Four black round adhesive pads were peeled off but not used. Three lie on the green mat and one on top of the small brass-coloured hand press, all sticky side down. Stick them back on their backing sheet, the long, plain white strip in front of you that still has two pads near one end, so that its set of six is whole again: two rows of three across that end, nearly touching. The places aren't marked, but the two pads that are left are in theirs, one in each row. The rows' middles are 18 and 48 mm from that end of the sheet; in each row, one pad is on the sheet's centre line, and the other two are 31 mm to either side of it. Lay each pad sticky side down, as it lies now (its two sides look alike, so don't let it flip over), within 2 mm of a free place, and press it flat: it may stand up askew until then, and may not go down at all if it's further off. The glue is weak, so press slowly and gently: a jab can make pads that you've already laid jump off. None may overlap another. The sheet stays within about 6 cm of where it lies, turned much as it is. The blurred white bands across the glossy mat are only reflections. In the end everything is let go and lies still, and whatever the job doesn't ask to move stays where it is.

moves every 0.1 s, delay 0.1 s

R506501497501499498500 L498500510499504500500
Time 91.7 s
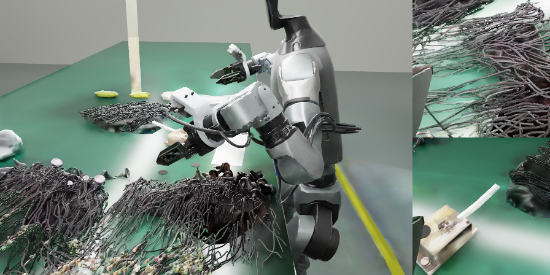C522 R505570548406527479479504598081e571579528 L483574414434560544553496584082e541572399

R511501493502497495500 L495501520498508499500
R515501490504495491500 L493501531496515499500
R516500490506494490500e523483513 L493503536495519498500
R516502490506493489500e525480514 L494506539495521498500
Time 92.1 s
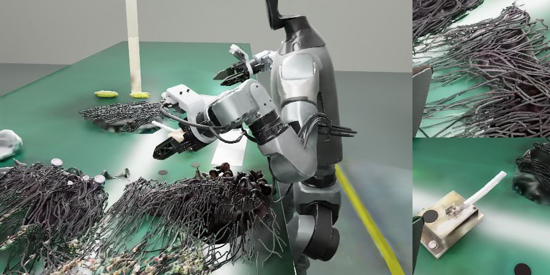C522 R510571546411538476475502597081e575576529 L481575422441563552565498576082e537571399

R514502488505493489500 L495507539495521498500
R513503488505492489500 L496509539494521498500e482489499
R514504489505493488500 L496510538494521498500e481488499
R515506489505493488500e518478509 L498511540495521497500
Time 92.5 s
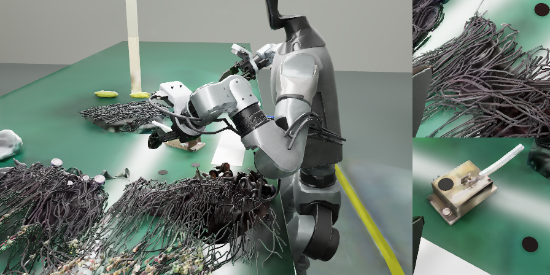C522 R514572542418550472467500595081e581570533 L479577434455567559580501560082e531569399

R515506489505493488500e518476509 L497511539496521497500
R514506489505493489500 L498513537495521497500
R512505490505493490500 L498514536494520498500
R513507491505494488500 L498515536494520498500
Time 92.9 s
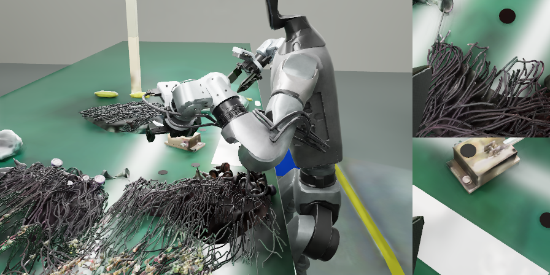C522 R520575538431565469458499591081e587562536 L478581450475572565594501535082e522566402

R514508491506494488500e509476508 L498515536495520498500
R510506495504496492500e509480505 L499511523497513499500
R504501498501499497500 L499509520497512499500
R498497501 L499507521497512500500
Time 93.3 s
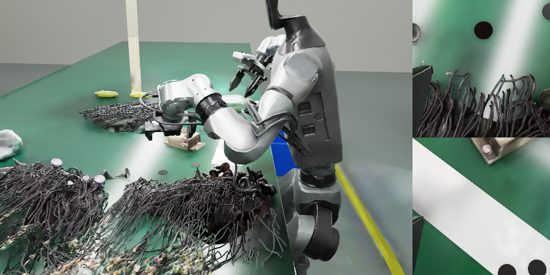C522 R524578535442574467452501588081e589556538 L478586459490576565599500516082e515564407

R499498503 L497506523497513500500
R500498504 L498505513498508500500
R500498504e504492500 L498503511499507501500
R500498503e504492500 L498501511499506502500
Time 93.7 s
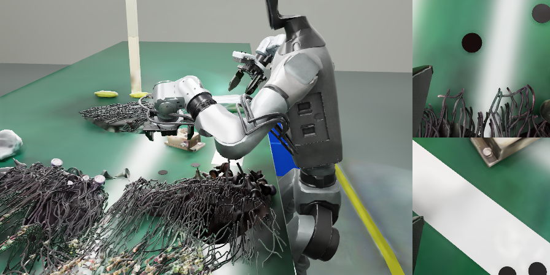C522 R524578535441574468452501588081e589556538 L478589465499578563600498504082e511564411

R499499501 L497499513499507502500
L497499511499506502500
L497498509500505502500
L497498508500504502500
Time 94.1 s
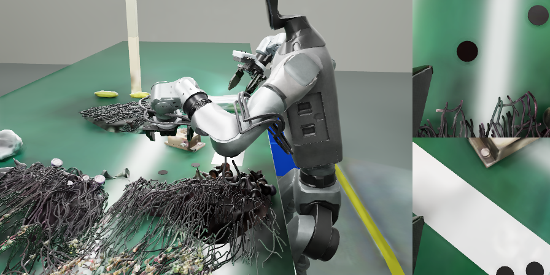C522 R523577535441574468453500588081e590555538 L479591468503579561600498497082e509564413

L496496508500504502500
L496496508500504502500
Re504493500 L496496508501503502500
Re504493500 L497496506501502502500
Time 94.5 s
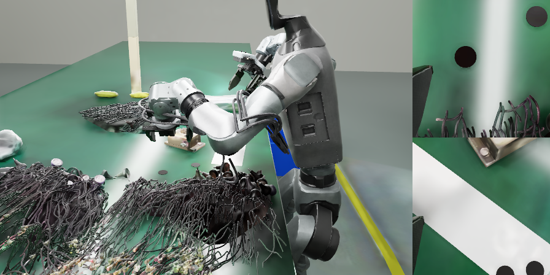C522 R524578535441574468453500588081e590554538 L478592470506579560600497494082e508563414

L497494504e496493500
L496493503e496492499
L498493504
L497493504
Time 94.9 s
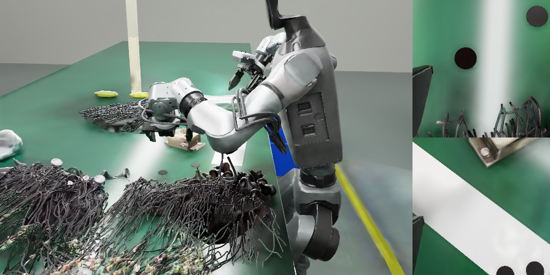C522 R523578535441574468453500588081e590553539 L479592471507580560600497493082e508562414

L496492503
L497494502
L498496501
L499497501
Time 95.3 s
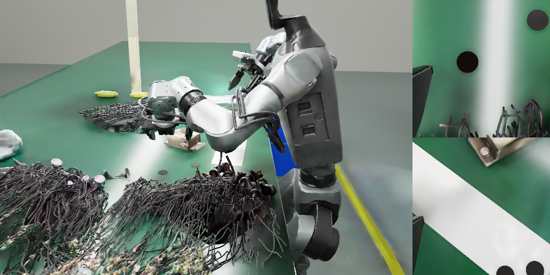C522 R523578535441574468453500588081e591553538 L478591471506579561600499492082e507562415

L499498500
hold
hold
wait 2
R491509508501503498460
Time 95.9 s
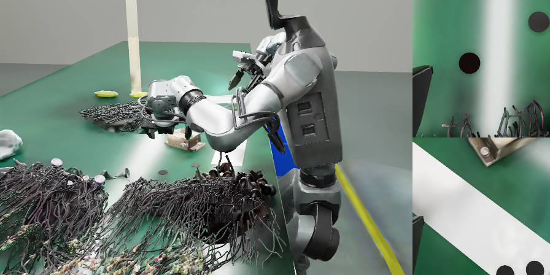C522 R523578535441574468453500588081e589553539 L478591471505579561600499492082e507562415

R482518516502506496460
R486517512500505496472
R487521514500507494491
R482524516501509493500
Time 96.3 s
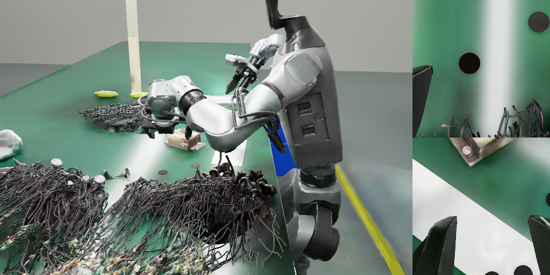C522 R518582540441576472458500591040e584553543 L478591471505579561600499492082e507562414

R480526519502511491500
R482530519501512490500
R482531520502512490500
R483530519502511490500
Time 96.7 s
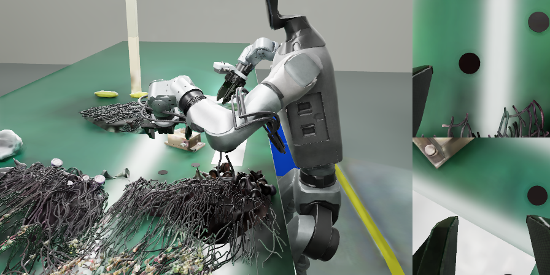C522 R510589546444580480469502595040e576554546 L478591471505579561600499492082e507562414

R484532519502511490500
R484532519502511490500
R485530517502510491500
R492522512502507493500
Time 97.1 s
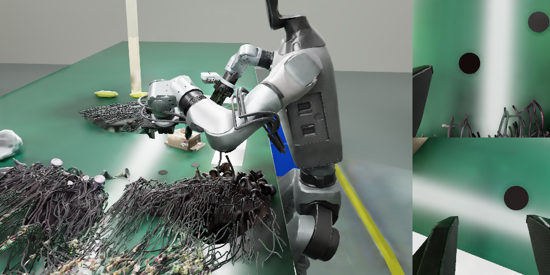C522 R501600553450586489483503599040e564557547 L478591471505579561600499492082e507562414

R495520508502505494500
R494517506502504495500
R493515506502504496500
R495512505502504497500
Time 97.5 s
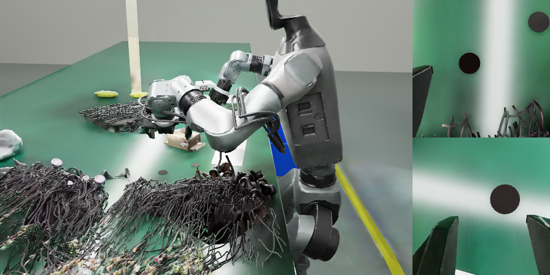C522 R500607555456589493490503599040e559560547 L478591471505579561600499492082e507562414

R495509504502503498500
R494507503502502498500
R494506503
R494505502502501499500
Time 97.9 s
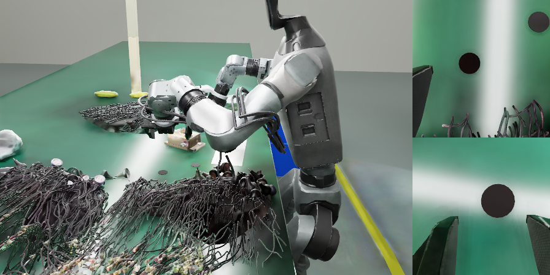C522 R499610557459591496494502600040e556561546 L478591471505579561600499492082e507562414

R493505502502501499500
R492503501
R495501501
R495498500
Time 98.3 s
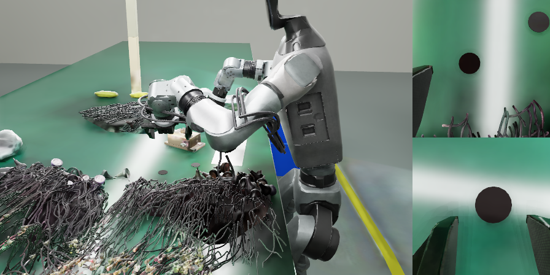C522 R499613558461592497497502600040e554562545 L478591471505579561600499492082e507562414

R495497499
R495497499
R495497499
R496497499
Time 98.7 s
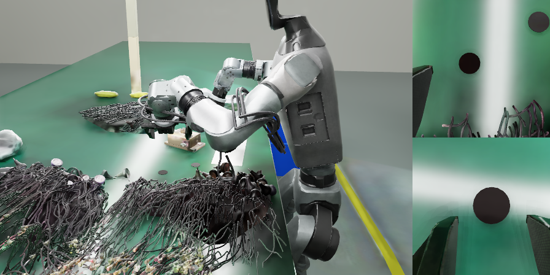C522 R498612558460592498496501600040e554562545 L478591471505579561600499492082e507562414

R497498499
R498498498
R499499499
hold
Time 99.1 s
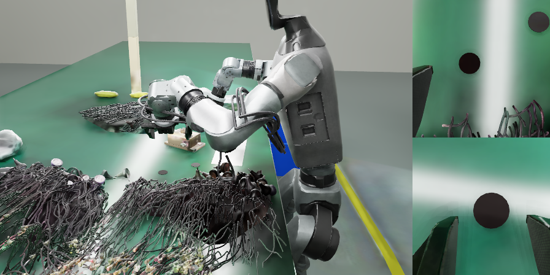C522 R497612557459591498495500600040e554562545 L478591471505579561600499492082e507562414

hold
hold
R499505501
R498508501
R498510501
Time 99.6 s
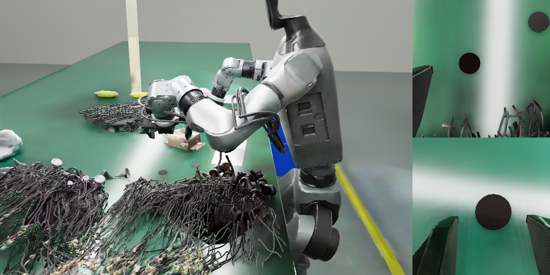C522 R497613557459591497495501600040e553562545 L478591471505579561600499492082e507562414

R498509501
R499506501
R499504502
R500505501
